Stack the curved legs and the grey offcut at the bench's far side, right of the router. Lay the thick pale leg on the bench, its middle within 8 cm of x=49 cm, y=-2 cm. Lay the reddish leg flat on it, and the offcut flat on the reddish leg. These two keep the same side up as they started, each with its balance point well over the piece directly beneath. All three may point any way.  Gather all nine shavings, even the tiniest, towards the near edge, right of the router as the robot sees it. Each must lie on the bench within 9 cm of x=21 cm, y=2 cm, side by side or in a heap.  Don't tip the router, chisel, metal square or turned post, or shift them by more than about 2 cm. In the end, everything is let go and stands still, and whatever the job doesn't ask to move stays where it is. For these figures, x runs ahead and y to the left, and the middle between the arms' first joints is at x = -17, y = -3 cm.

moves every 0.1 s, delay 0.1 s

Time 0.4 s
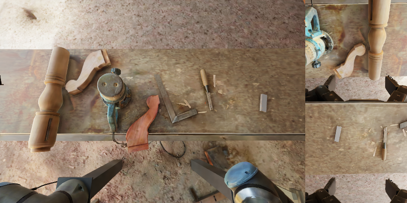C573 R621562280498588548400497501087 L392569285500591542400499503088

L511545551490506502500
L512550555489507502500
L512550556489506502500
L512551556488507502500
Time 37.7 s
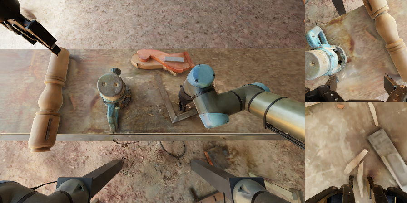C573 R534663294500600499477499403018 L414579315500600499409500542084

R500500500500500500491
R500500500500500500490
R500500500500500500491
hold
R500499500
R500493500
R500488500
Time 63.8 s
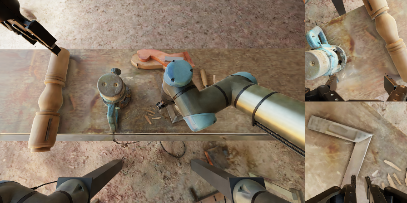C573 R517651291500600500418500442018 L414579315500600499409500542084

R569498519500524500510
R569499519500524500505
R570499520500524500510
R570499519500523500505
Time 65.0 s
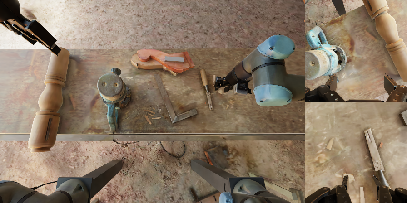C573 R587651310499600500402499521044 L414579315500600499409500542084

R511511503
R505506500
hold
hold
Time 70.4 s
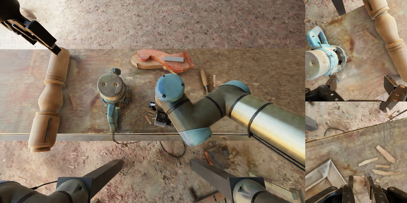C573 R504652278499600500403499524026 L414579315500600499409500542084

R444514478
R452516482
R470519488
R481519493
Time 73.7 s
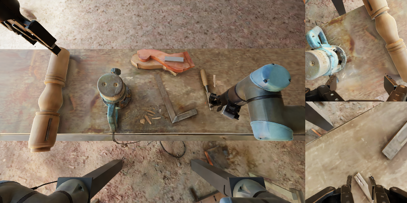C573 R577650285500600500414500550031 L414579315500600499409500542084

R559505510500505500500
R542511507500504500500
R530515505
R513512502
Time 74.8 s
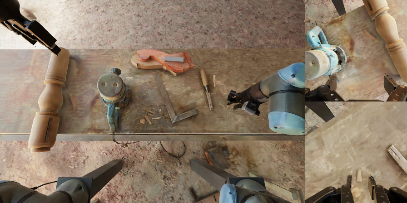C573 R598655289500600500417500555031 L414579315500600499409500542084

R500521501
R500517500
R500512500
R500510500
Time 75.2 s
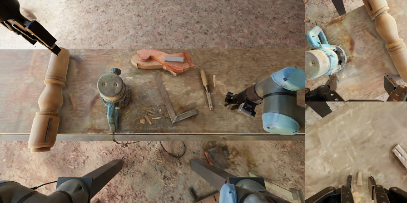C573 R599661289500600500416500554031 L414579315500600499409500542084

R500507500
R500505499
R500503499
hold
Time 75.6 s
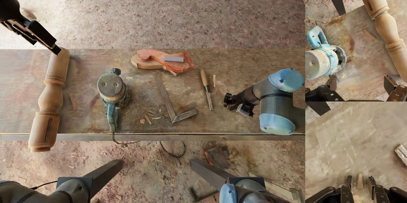C573 R599663289500600500416500554031 L414579315500600499409500542084

hold
hold
hold
R500500500500500500469
R500500500500500500469
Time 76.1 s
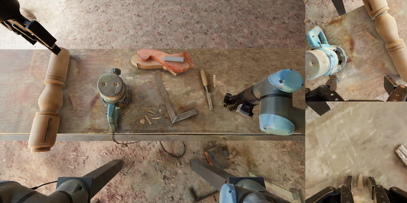C573 R599663289500600500416500554030 L414579315500600499409500542084

R500500500500500500471
R500500500500500500488
R500500500500500500491
R500500500500500500491
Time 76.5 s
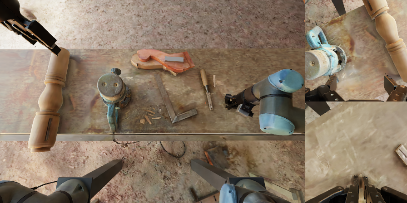C573 R599663289500600499416500554010 L414579315500600499409500542084

R500499500500500500491
hold
R500493500
R500488501
R500480501
R500478501
R500483501
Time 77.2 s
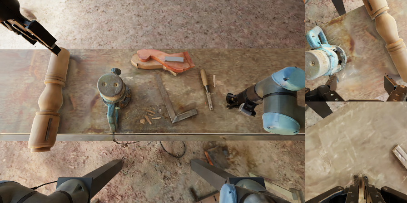C573 R599659289499600499416500554010 L414579315500600499409500542084

R500492501
hold
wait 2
R491490500
R483481500
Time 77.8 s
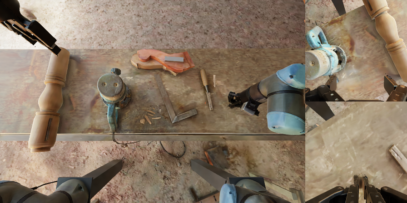C573 R598656289499600499416500554010 L414579315500600499409500542084

R463479501
R450486501
R434494501
R429498500
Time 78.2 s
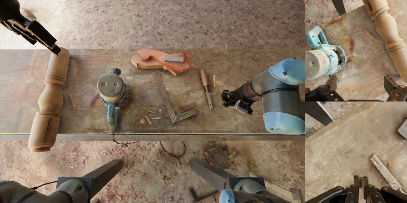C573 R585650289500600500416500554010 L414579315500600499409500542084

R424501500
R424502500
R424503500
R424504499
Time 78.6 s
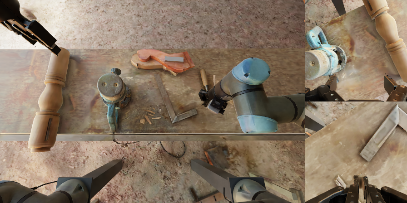C573 R559650290500600500416500554010 L414579315500600499409500542084

R424504499
R424504499
R425504500
R424505499
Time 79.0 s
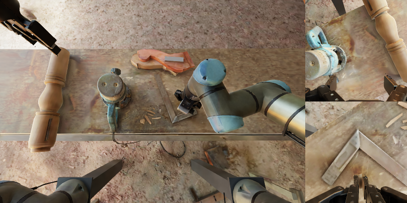C573 R532651290500600500416500554010 L414579315500600499409500542084

R426508499
R427510499
R438514499
R446517499
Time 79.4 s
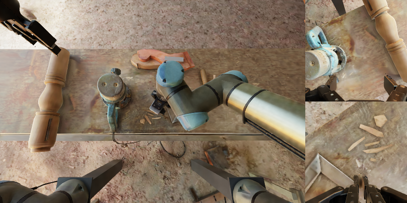C573 R506653290500600500416500554010 L414579315500600499409500542084

R466520498
R477521499
R491518499
R495515500
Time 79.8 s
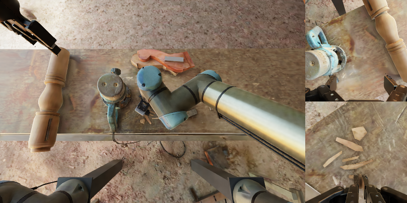C573 R494660289500600500416500554010 L414579315500600499409500542084

R499507500500500500514
R500504499500500500513
R500501499500500500513
hold
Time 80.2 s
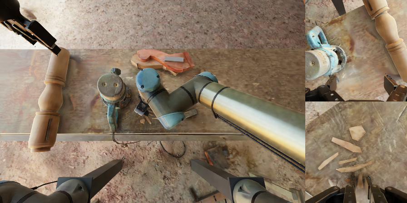C573 R493662290500600500416500554022 L414579315500600499409500542084

hold
hold
R501489500
R503478501
R518470507500499500500
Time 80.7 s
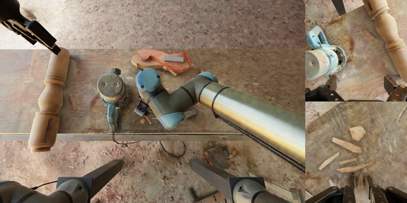C573 R493661289500600500416500554023 L414579315500600499409500542084

R532472515500498500500
R552479522500495500500
R560485526500492500500
R568492528500490500500
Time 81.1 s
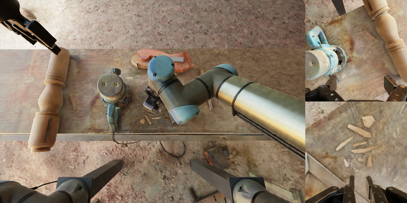C573 R505652295500600500414500551023 L414579315500600499409500542084

R568494529500490500500
R569498529500490500500
R569498529500490500500
R569500529500490500500
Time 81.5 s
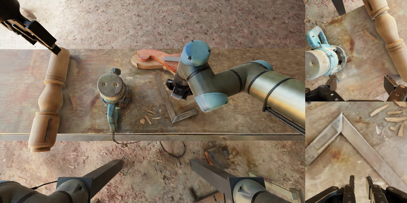C573 R530650305500600499408500539023 L414579315500600499409500542084

R569499529500490500500
R570500530500490500504
R570499529500490500500
R569501529500491500505
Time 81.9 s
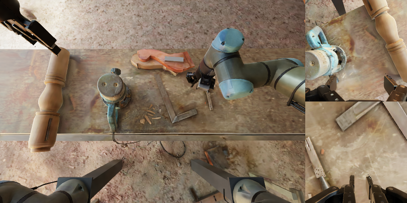C573 R554650315500600499404500527025 L414579315500600499409500542084

R567502528500491500500
R559505525500492500500
R553506522500492500500
R537512516500495500500
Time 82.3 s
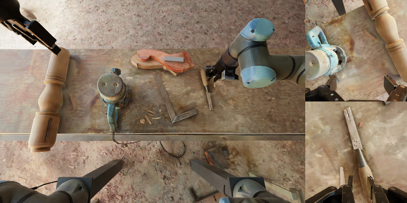C573 R577650325500600500401500516028 L414579315500600499409500542084

R527515511500497500500
R512512505
R506505502
hold
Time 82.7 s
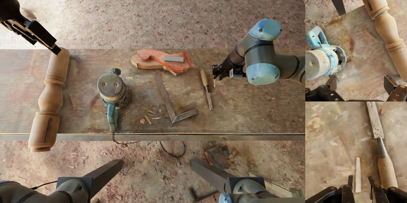C573 R585654329500600500401500513028 L414579315500600499409500542084

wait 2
R501509500
R502518500
R502521499
R501517499
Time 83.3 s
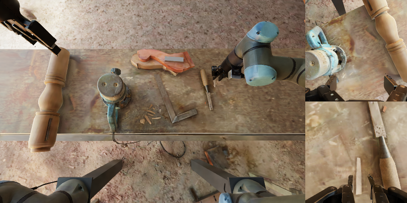C573 R586658329500600500401500513028 L414579315500600499409500542084

R500512499
R500510500
R500507500
R500505500
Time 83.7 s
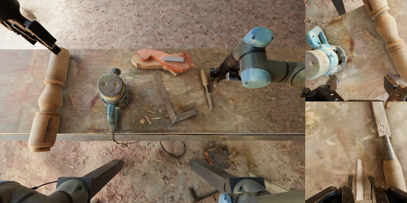C573 R586662329500600500401500513028 L414579315500600499409500542084

R500503499
R500502499
hold
hold
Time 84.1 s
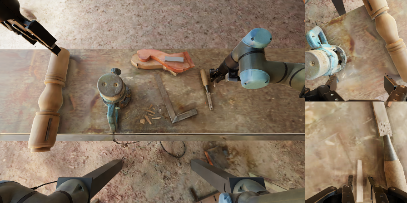C573 R586663329500600500401500513028 L414579315500600499409500542084

hold
R500501500500500500472
R500501500500500500472
R500501500500500500475
R500500500500500500490
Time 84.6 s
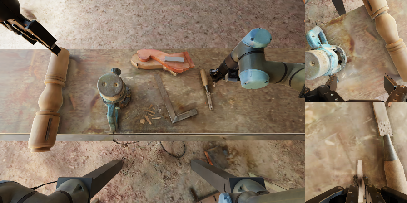C573 R586663329500600500401500513010 L414579315500600499409500542084

R500500500500500500490
R500499499500500500490
hold
R500499500
R500493500
R500487500
R501480500
R501477501
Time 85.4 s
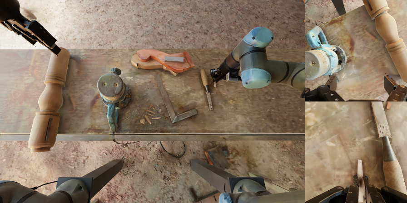C573 R586661328500600499401500513010 L414579315500600499409500542084

R501483501
R500491501
R500498501
R500498501
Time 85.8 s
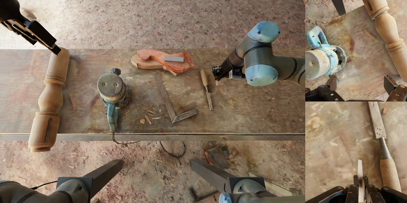C573 R586656328500600499401500513010 L414579315500600499409500542084

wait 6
R494491496
R488482492
R471480482500502500490
R460487474500504500490
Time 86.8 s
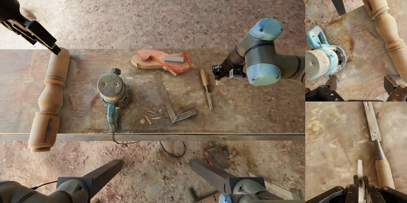C573 R583652327500600500401500513010 L414579315500600499409500542084

R446495465500506500490
R442498462500507500490
R439501461500507500490
R439502461500507500490
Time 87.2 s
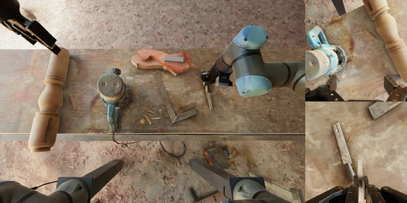C573 R562650313500600500402500522010 L414579315500600499409500542084

R439503461500507500490
R438503460500508500490
R439503460500508500490
R439503460500508500490
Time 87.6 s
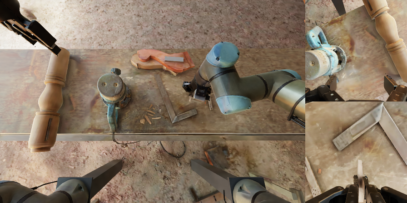C573 R543650301500600500404500530010 L414579315500600499409500542084

R439504460500507500490
R439505461500507500490
R441509462500507500490
R443511463500507500490
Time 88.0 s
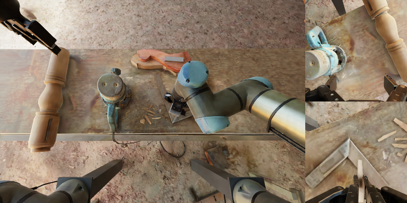C573 R521651287500600500408500538010 L414579315500600499409500542084

R452515468500506500490
R459517473500505500490
R474519484500503500490
R483520490
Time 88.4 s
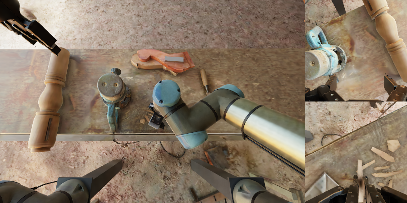C573 R505656276500600500411500545010 L414579315500600499409500542084

R494517496
R497515497
R500508498499500500514
R500505499499500500513
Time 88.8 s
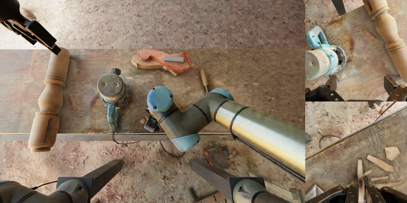C573 R502661275500600500411500546010 L414579315500600499409500542084

R500502499500500500513
hold
hold
hold
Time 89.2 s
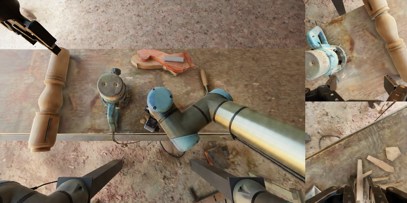C573 R502662275500600500411499546023 L414579315500600499409500542084

R500501499
R500501499
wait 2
R502490500
R504479501
R518471506500494500500
R530472511500488500500
